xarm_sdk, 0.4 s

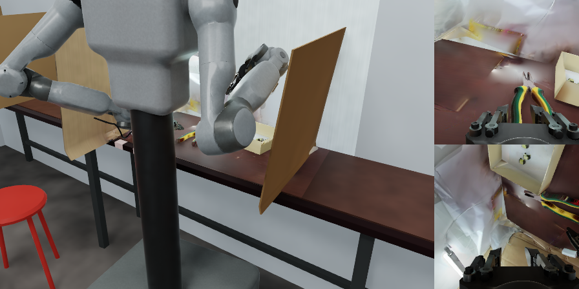R 332 -85 244, 52 73 -45, -78 18 -60, 37. L 304 115 59, 88 -14 -46, -4 -98 21, 35. Camera -869 -678 604, 81 43 -40, 47 -89 0
right.set_servo_cartesian([332.3, -85.0, 243.8, -126.6, 41.6, -61.5])
right.set_gripper_position(355)
left.set_servo_cartesian([304.3, 115.0, 59.0, 155.1, -59.5, 19.4])
left.set_gripper_position(330)

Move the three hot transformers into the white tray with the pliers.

right.set_gripper_position(358)
left.set_servo_cartesian([300.2, 117.9, 71.1, 155.2, -59.5, 19.4])
left.set_gripper_position(345)
